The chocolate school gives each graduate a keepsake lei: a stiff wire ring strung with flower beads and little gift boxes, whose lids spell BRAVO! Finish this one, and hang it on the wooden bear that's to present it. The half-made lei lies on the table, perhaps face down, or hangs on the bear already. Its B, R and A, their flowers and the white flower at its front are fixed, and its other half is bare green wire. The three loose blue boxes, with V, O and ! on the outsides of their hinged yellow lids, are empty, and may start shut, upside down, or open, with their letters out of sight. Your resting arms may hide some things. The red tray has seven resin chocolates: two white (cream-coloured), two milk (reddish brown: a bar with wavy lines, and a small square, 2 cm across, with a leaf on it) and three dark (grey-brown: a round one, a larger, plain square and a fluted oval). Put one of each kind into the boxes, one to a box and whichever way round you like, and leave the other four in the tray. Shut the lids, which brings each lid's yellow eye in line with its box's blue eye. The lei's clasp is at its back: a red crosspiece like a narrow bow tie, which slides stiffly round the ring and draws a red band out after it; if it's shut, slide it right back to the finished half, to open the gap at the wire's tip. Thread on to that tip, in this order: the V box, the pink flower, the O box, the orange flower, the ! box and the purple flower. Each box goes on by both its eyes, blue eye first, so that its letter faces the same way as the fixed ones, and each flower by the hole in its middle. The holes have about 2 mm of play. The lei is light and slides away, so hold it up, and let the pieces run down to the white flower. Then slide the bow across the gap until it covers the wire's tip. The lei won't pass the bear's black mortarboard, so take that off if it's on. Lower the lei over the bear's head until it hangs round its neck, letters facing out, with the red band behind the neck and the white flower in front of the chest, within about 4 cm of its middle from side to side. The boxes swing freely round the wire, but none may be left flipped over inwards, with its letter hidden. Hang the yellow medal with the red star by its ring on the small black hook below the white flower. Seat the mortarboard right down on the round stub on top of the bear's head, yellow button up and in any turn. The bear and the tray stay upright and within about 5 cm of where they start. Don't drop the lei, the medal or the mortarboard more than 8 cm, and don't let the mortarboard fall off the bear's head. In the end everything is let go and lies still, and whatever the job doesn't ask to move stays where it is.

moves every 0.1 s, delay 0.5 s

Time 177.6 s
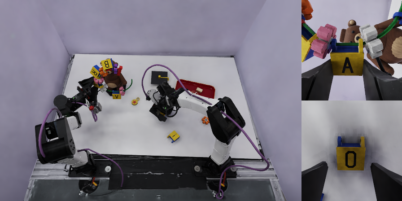C559 R518729368464591520547500588068 L436680389574493567519597488043

R498506503
R498505503500500500494
R498505502500500500494
R499505502500500500487
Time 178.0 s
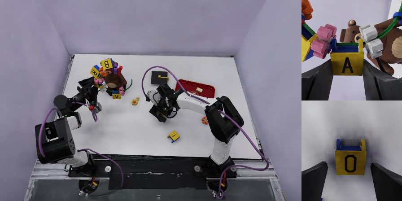C559 R518731368464591520547499588068 L436680389574493567519597488043

R499504502500500500487
R499502502500500500487
R499500501500500500487
R500499501500500500487
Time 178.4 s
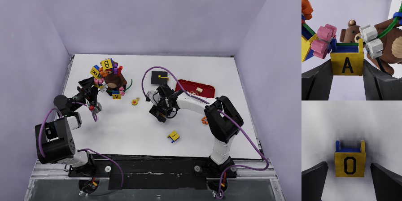C559 R518732368464591520547499588065 L436680389574493567519597488043

R500499501500500500487
R500498501500500501487
R499498501500500501494
R500498501500500500494
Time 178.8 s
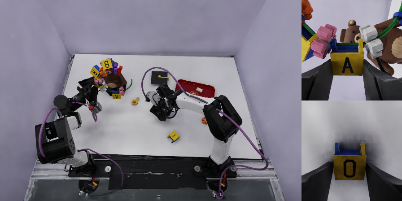C559 R517733369464591520547499588048 L436680389574493567519597488043

R499498501500500500494
R499498501500500501504
hold
hold
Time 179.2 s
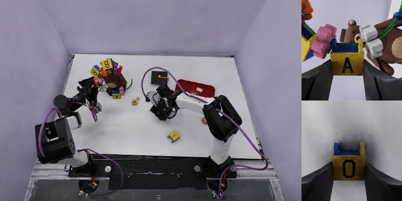C559 R517734369464591520547499588042 L436680389574493567519597488043

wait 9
R499495501500500500490
R500490501
R500481501
R502474500
R500465502504498499490
R499458506508495499490
R494454516519488499490
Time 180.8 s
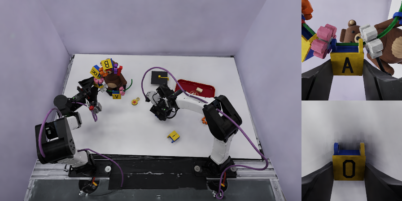C559 R517733368463591519547500588042 L436680389574493567519597488043

R489454525528482498490
R485455529534478496490
R481453535539476495490
R478444540544476495490
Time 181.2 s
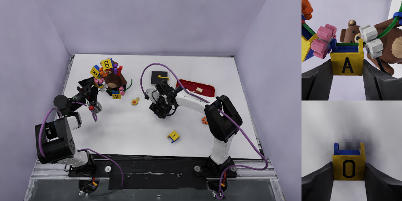C559 R516728370463591520547500589042 L436680389574493567519597488043

R476434543549477495490
R475423542552478494490
R474415539554479493490
R477409533555483492490
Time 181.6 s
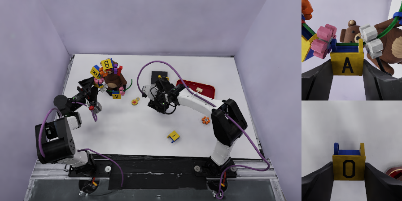C559 R512717374459586530531482593042 L436680389574493567519597488043

R480403529556485492490
R484400522555489492490
R488400516553493492490
R490413510546497493490
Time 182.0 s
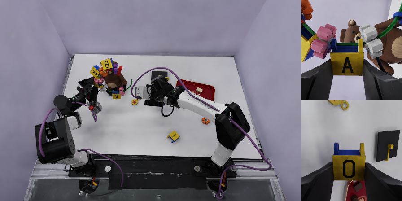C559 R505703383452573549506447584042 L436680389574493567519597488043

R489426505539499495490
R487449502527502497490
R484465501519503500490
R483477501512504502490
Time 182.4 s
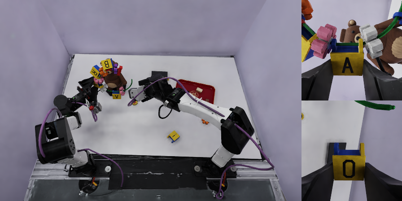C559 R497682390445549568487415551042 L436680389574493567519597488043

R482487503508505502490
R487493504506505502490
R491493504505505502490
R497490503505505503490
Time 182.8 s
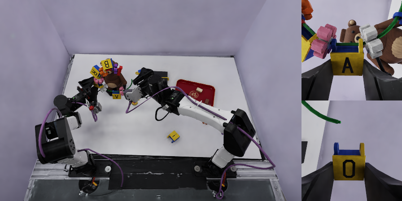C559 R492666391443530576478405521042 L436680389574493567519597488043

R499487504505505504490
R500486503505504504490
R501487503504504504490
R501488503504504503490
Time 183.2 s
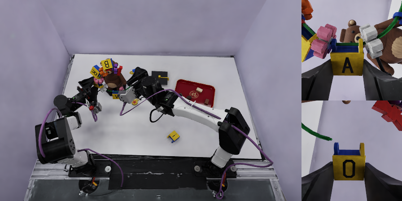C559 R485666390443528577476404517042 L436680389574493567519597488043

R501489503504504503490
R500490503503503503490
R500494502502502502490
R500497501
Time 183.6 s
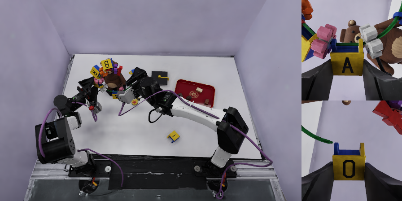C559 R485665390443527578477404516042 L436680389574493567519597488043

hold
hold
hold
hold
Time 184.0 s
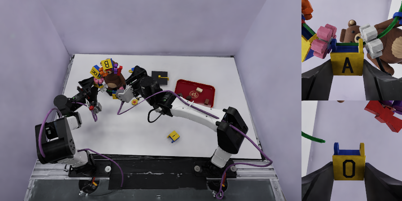C559 R485662391445523580480403514042 L436680389574493567519597488043

R499503499500500501490
R499504499501501502490
R498507498501502504490
R499510497501503504490
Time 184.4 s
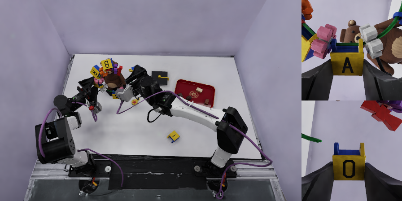C559 R485662391445522581480403513042 L436680389574493567519597488043

R500515497500503504490
R501519497499503503490
R503520498498502502490
R503518499498502501490
R504516499
R503515499497501500490
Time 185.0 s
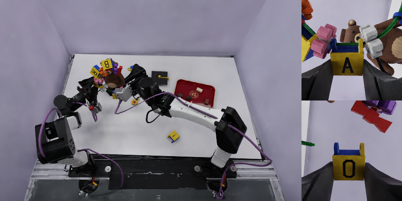C559 R484660391445517582484402510042 L436680389574493567519597488043

R503516499497501499490
R503517499496501499490
R503516499497501499490
R502511499
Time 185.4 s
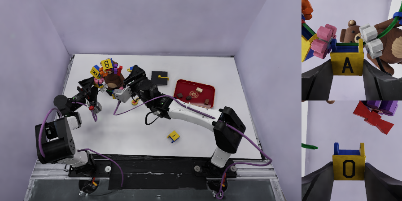C559 R483661390446514583487401509042 L436680389574493567519597488043

R501506499
hold
hold
hold
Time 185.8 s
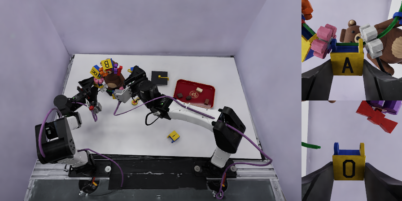C559 R484662390447515583487401510042 L436680389574493567519597488043

hold
R500500500500500501508
R500502499499500503500
R500505499499500504500
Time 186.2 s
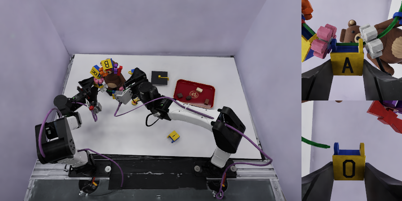C559 R484665390447517583487402512042 L436680389574493567519597488043

R501508499499501506500
R501508499499501506500
R500507499499501507500
R500506499500501508500
R500506499500501508500
R500505499500501508500
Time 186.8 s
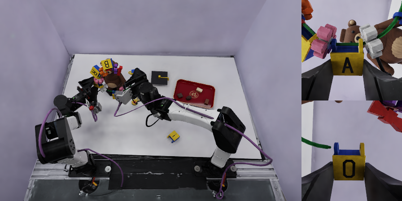C559 R485666390447516583489401512043 L436680389574493567519597488043

R499504500500501508500
R499501500500501506500
R499499500500500504500
hold
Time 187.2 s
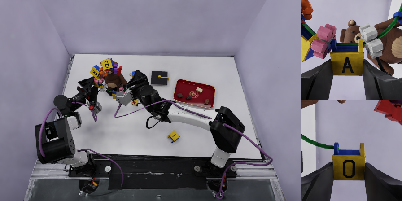C559 R485669389447514584496401513043 L436680389574493567519597488043

hold
hold
R499502499500499502500
R499504499500499504500
